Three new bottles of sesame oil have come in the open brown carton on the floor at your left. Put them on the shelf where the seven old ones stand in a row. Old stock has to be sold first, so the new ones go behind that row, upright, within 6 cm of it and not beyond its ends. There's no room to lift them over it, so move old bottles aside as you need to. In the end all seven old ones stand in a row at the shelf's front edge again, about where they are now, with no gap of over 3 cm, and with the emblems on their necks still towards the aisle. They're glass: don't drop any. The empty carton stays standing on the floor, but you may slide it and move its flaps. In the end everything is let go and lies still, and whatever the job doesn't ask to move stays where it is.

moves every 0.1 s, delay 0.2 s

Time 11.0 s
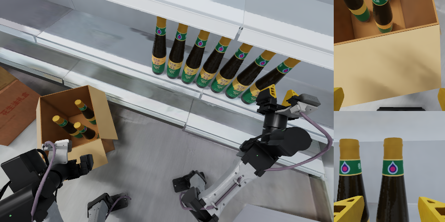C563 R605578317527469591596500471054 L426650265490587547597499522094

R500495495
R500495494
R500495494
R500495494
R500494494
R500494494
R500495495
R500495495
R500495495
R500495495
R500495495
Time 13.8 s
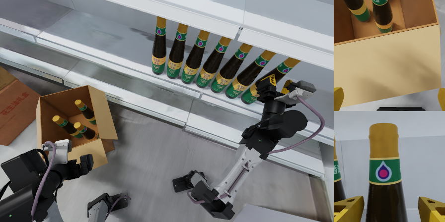C563 R610580331530469590595503470054 L426650265490587547597499522094

R499491510501500497500
R498491510501500497500
R499492510501500497500
R499492508502500497500
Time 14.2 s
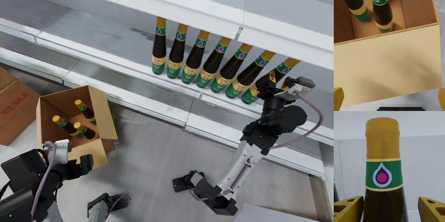C563 R611580334530470591595503470054 L426650265490587547597499522094

R498492506502500497500
R497492504
R497493503
R497493503
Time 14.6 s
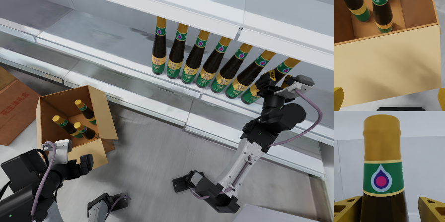C563 R612579335530469590595502470054 L426650265490587547597499522094

R497493503
R497493503
R497493503
R497493503
R497494502
R497495501
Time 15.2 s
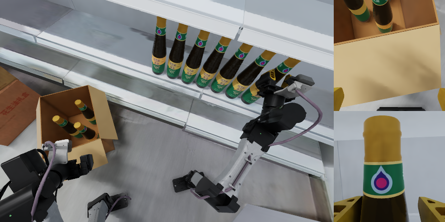C563 R612579336530468590595502469054 L426650265490587547597499522094

R498497500
hold
hold
hold
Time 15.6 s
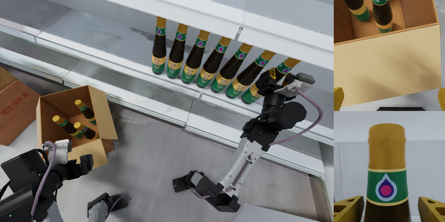C563 R611578336529467590595501469054 L426650265490587547597499522094

R500500501500500500460
R500500501499500500460
R500500500499500500460
R500500500500500500460
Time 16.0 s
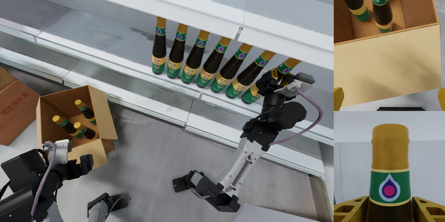C563 R611577336529467590595500470041 L426650265490587547597499522094

R500500500500500500460
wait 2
R500485492502500499490
R500470485505500497490
R511467479505500496490
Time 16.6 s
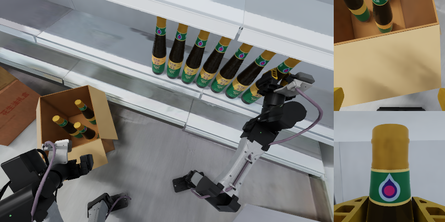C563 R611577336529468590595500470041 L426650265490587547597499522094

R521465471506501495490
R526463465507500494490
R510466471507498494490
R507470475506496494490
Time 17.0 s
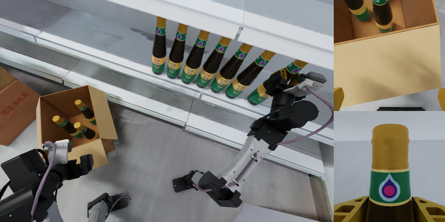C563 R622575334532469589594500466041 L426650265490587547597499522094

R510472476506496494490
R519471473506497494490
R513474476505498495490
R513476478504498496490
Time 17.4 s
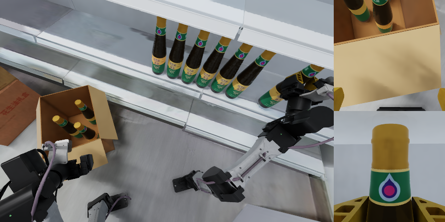C563 R633574329531467589594499467041 L426650265490587547597499522094

R513474478504497495490
R520471474505498494490
R512473476505499494490
R513476479504499495490
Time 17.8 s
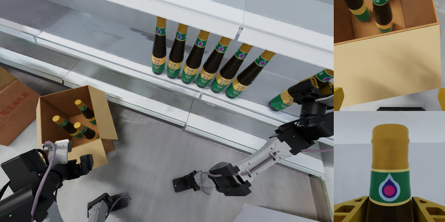C563 R644574326531467589595500468041 L426650265490587547597499522094

R515476482504498495490
R521475479504499494490
R522482482503500496490
R517488487503500497490
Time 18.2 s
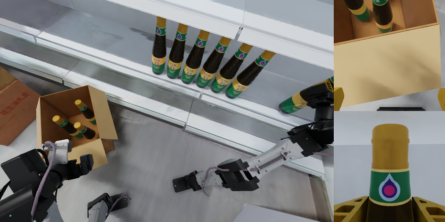C563 R656574323529467590595499469041 L426650265490587547597499522094

R509488491503499497490
R500483490503499496490
R495484489503500496490
R495488489502501497490
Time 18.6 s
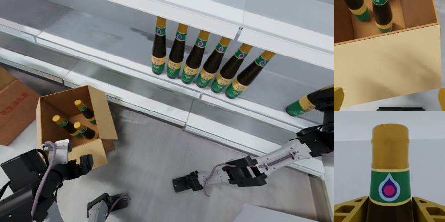C563 R664577323529468590595501470041 L426650265490587547597499522094

R496491491502501499490
R498493491
R500496492
R501499492501501501490
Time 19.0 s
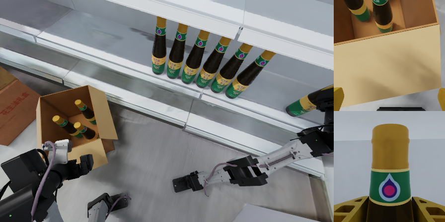C563 R664577323527468591596500471041 L426650265490587547597499522094

R502501493
R503503493
R503503493
R503502493
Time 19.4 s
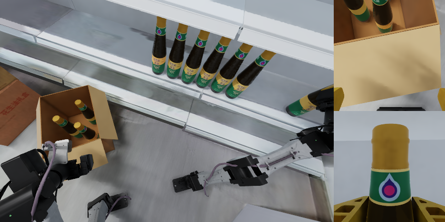C563 R664577323527467590596499471041 L426650265490587547597499522094

R503503493
R503502493
R503503494
R503503493
R503502493
R503502493
R503502493
R503502493
R503502493
R503502494
R502502494
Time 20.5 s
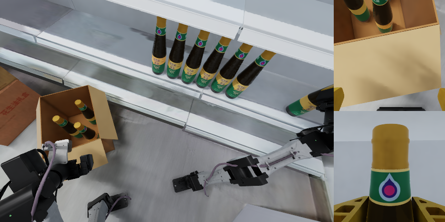C563 R664577323527466590596499471041 L426650265490587547597499522094

R502502496
R501502498
R501503498
R501502498
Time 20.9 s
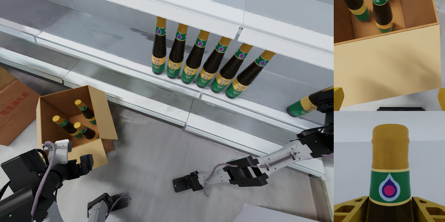C563 R665577322528466590595500470041 L426650265490587547597499522094

R501502498
R501502498
R501502498
R501502498
R501502499
R501502499
R500502500
R500502500
R499499500500500500515 L495493513506497502472
R497495499500500499515 L490485526512495504472
R497495499500500499513 L492488521510495503487
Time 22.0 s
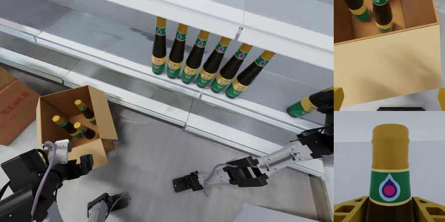C563 R665577321528466590595500470041 L425649267489586549597500523079

R496495501 L492492522510493502500
R494494502 L489492529512492503500
R490494488 L487501534514491503500
R485494474 L486512533514490503500
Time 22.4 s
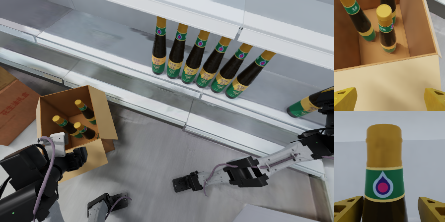C563 R666578321529467590595501469054 L422644277482576562596502526067

R484494473 L490515521509491501500
R478495472 L491519517508491501500
R471500475500497501500 L490520520510492502500
R470503474499496502500 L490524521510492502500
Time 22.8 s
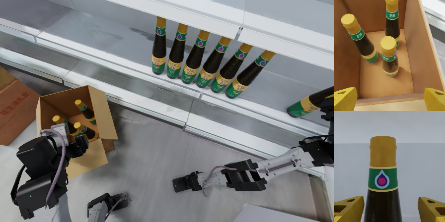C563 R663576311531465589594499467054 L418648288474565571594501533067

R463500488499496502500 L493519511504494500500
R457500503499496502500 L497509502501496499500
R452500513500496501500 L498500499501497500500
R464499514500497500500
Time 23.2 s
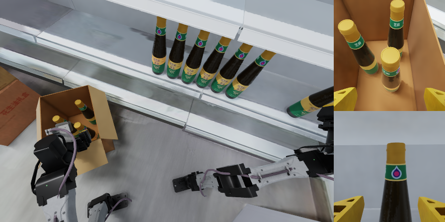C563 R653577304532467589594501467054 L415655294470560574593500538067

R467499515
R469502516
R463503519
R471498513
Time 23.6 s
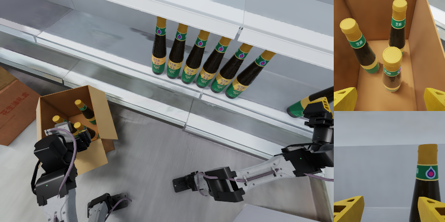C563 R640577308529468590595503470054 L415655294469560574592500539067

R470497512501501497500
R469500514
R464503519
R473500513
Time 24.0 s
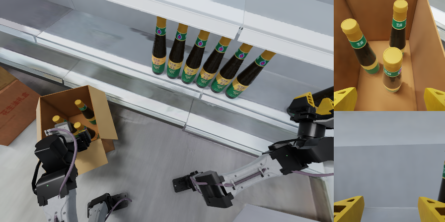C563 R628577312528468590596502471054 L415654293468559574592500540067

R473498512501503497500
R472502514500503499500
R466503518
R476500512501503498500
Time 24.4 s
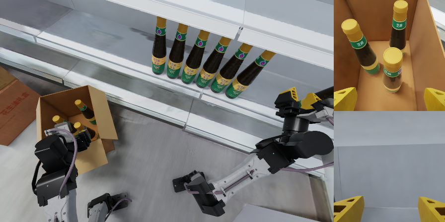C563 R616577316527468591596502472054 L415654293468559574592500540067

R475499511501504498500
R473503514500504500500
R468504516
R478501511500504499500
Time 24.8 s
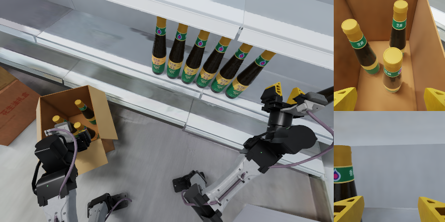C563 R605577320526468591596501473054 L415654293468559574592500540067

R483501509500504499500
R485503510500504500500
R485504512
R487504510499503500500
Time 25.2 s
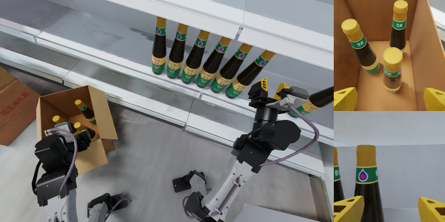C563 R595576323527466590596501472054 L415654293468559574592500540067

R490504508499503500500
R491504507
R492504507
R492504508
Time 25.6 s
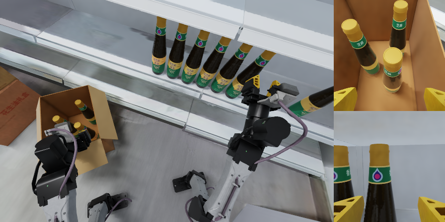C563 R591576324528466590595501470054 L415654293468559574592500540067

R492505508
R491504508
R493504507
R495504506
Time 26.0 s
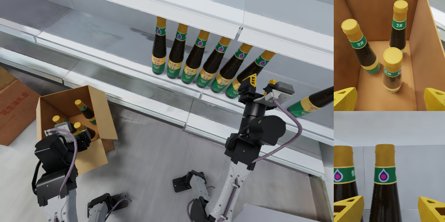C563 R589577325529466589595501469054 L415654293468559574592500540067

R497504505
R496503505
R496503505
R496503505
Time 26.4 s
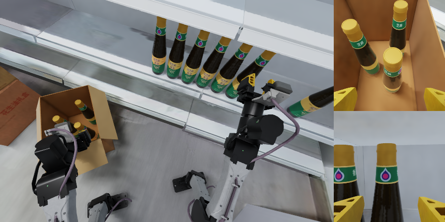C563 R589577326530466589595501468054 L415654293468559574592500540067

R496503505
R496503505
R496503505
R496503505
R496503506
R496503505
R496503505
R495503505
R496503505
R496503506
R496503506
R496503506
R496503506
R496503506
R497503505
R498503505
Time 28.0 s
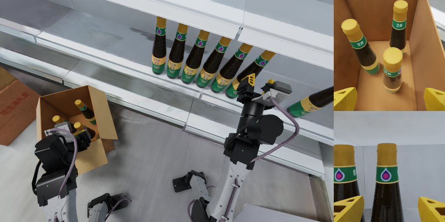C563 R588577326530466589595501469054 L415654293468559574592500540067

R499503504
R500503504
R501503503
R501503504
